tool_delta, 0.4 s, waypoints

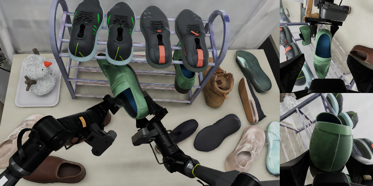R 76 785 333, -49 -5 87, 43 -88 19, 70. L -34 674 253, 55 68 49, -56 73 -39, 100. Camera 1046, 8 90 44, 100 -9 0

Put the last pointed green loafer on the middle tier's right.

R420534551483459497460 L500500500500500500500
